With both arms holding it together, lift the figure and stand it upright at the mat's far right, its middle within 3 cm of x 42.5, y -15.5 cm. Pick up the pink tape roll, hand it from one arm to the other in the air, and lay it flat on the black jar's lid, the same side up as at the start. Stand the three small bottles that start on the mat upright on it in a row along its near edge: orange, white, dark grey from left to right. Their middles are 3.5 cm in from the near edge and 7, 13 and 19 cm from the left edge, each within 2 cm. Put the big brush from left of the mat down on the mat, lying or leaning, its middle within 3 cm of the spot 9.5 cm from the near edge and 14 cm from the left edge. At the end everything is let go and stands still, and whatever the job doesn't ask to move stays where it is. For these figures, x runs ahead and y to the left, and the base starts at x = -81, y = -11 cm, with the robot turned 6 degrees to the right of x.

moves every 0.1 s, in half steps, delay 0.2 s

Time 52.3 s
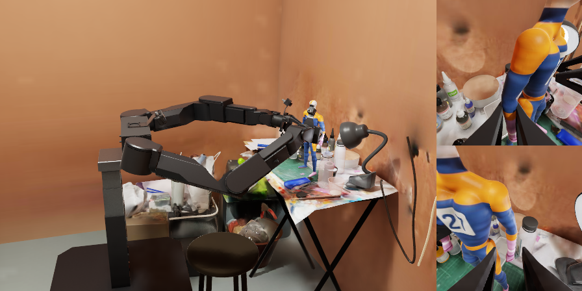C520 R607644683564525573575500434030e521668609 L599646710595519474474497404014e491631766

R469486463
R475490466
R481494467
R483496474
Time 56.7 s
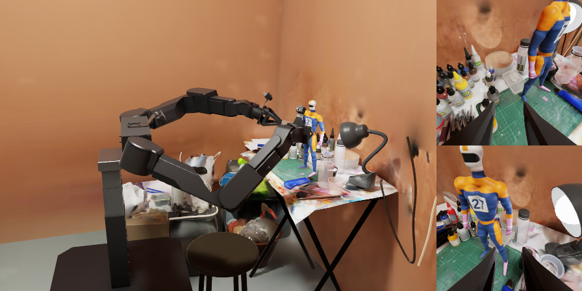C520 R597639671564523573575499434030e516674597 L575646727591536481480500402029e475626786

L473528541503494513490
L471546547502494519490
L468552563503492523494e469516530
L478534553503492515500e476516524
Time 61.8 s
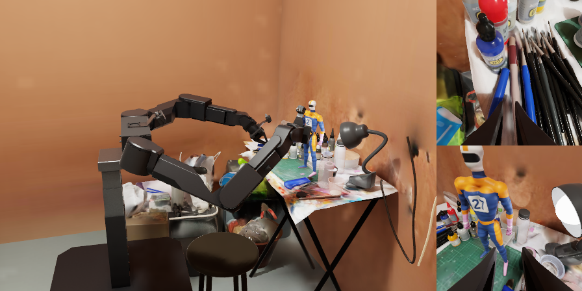C520 R597639671564523573575499434030e516674597 L567688770568573499499500400014e464637798

L504500491
L504500493
L501500494
hold
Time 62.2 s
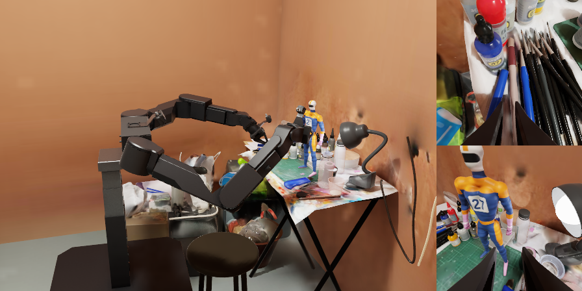C520 R597639671564523573575499434030e516674597 L567688769569573499499500400014e464637797

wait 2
L503502495
L506504491
L506510493
L504516499
L501518506
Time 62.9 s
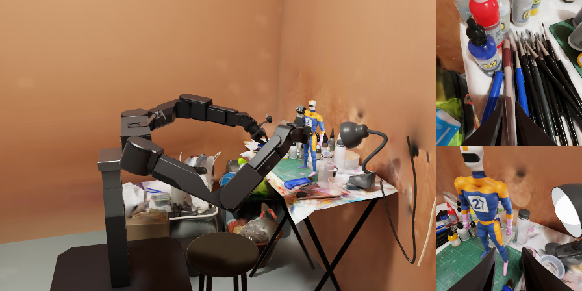C520 R597639671564523573575499434030e516674597 L568688767569572498497500400014e465638797

L501518506
L502518502
L502518502
L500512502
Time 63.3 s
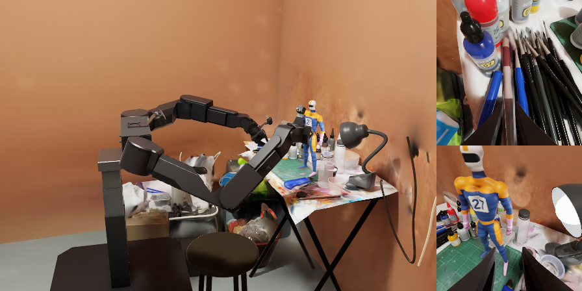C520 R597639671564523573575499434030e516674597 L568690768569572499498500400014e465638797

L501506504
L501504504
L501504504
L499504504
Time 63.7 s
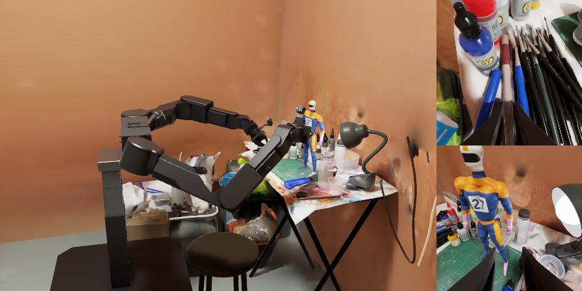C520 R597639671564523573575499434030e516674597 L569691768569573499498500400014e466639796

L500504502
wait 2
L500502502500500500486
L500502500500500500486
L500502502500500500493
L500502500500500500493
L500502502500500500493
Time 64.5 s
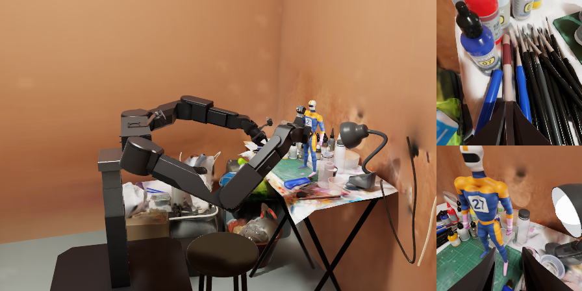C520 R597639671564523573575499434030e516674597 L569691768569573499498500400009e466639796

L500490500
L500476500
L498464500
L497454497
L483448494
L470446487
L468454489
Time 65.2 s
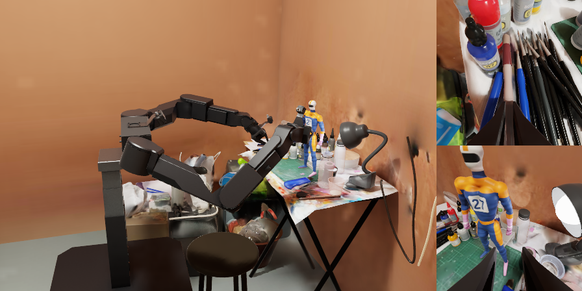C520 R597639671564523573575499434030e516674597 L568686768568573500498501400009e465637797

L473462492
L485476493
L493482494
L497486497
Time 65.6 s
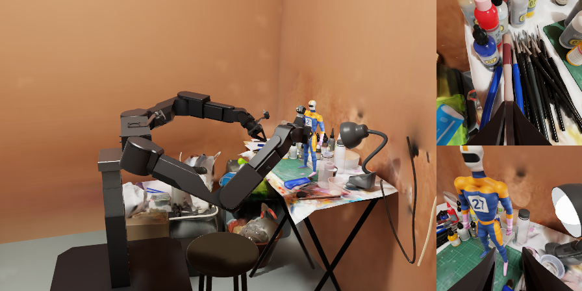C520 R597639671564523573575499434030e516674597 L563682767568573500498502400009e462634798

L497486497
L497486497
L496488499
L498492500
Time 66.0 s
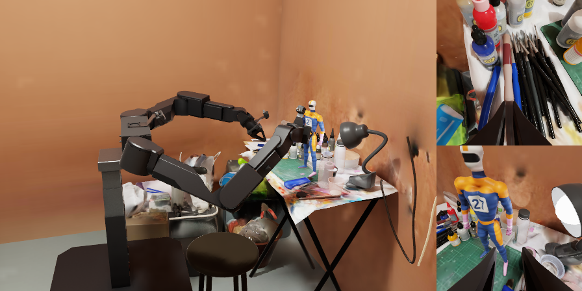C520 R597639671564523573575499434030e516674597 L563681766568573499497501400009e461634799

hold
hold
hold
hold
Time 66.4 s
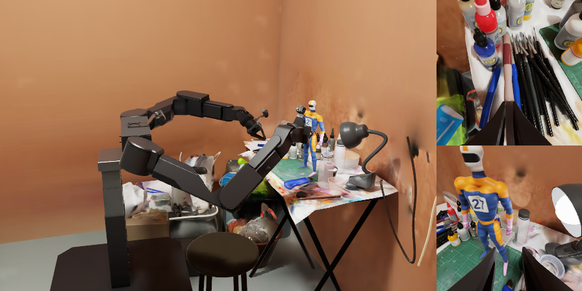C520 R597639671564523573575499434030e516674597 L563680766568573499498501400009e461633799

hold
L495488487500504500493
L489476475500508500493
L482454451500516500493
L477444436500520500493
L486450425498524498493
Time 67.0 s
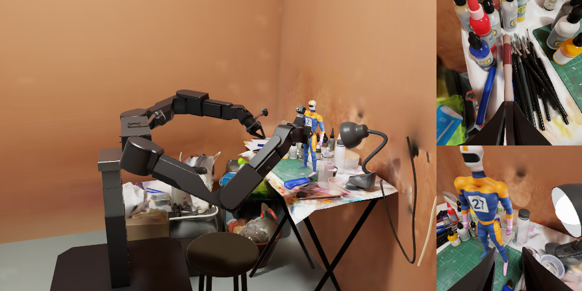C520 R597639671564523573575499434030e516674597 L561677763568574496494500400009e460632799

L493466421498528498493
L497482430500524500493
L505492421502528500493e531510482
L512496417502530498493e538516477
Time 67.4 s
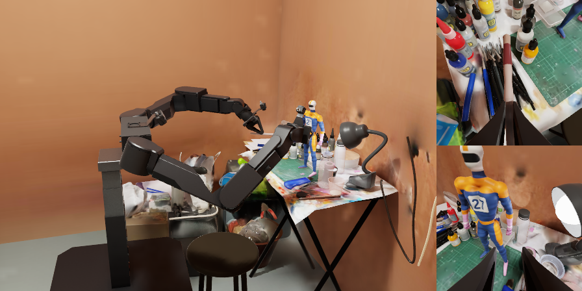C520 R597639671564523573575499434030e516674597 L558667750566573484478499402009e461628798

L517506432498524500493
L517522440499522504493
L525520442500522502493
L523518443500520502493
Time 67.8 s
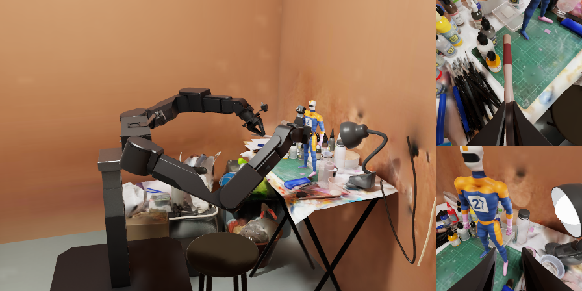C520 R597639671564523573575499434030e516674597 L559665735562573471458501409009e466629794

L525526442500520502493
L527528440500524502493
L530530447500520502493
L538542457500516502493e545536465
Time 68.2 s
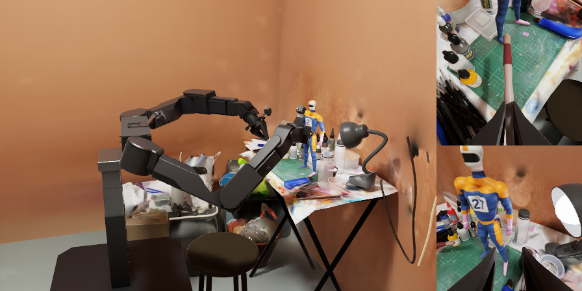C520 R597639671564523573575499434030e516674597 L562667722556573460442501419009e473630789

L542556466500516500493e545546463
L546566469499512504493
L546570477501510504493
L546566487502506502493
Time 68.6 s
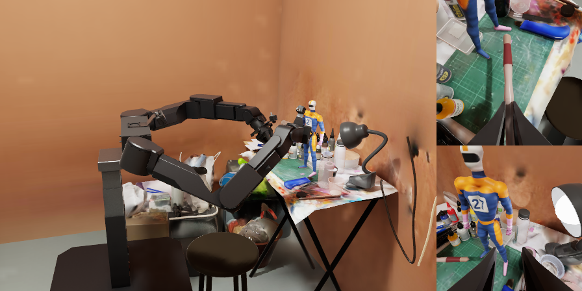C520 R597639671564523573575499434030e516674597 L568674713550573452431500428009e481635782

L541568499502502502493
L526556504
L522548503503500503493
L521542498
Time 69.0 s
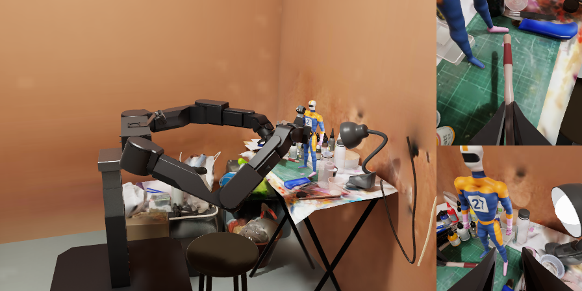C520 R597639671564523573575499434030e516674597 L575682711548572450428500431008e486639776

L521548498
L515548499503500505493
L510536502
L510532502
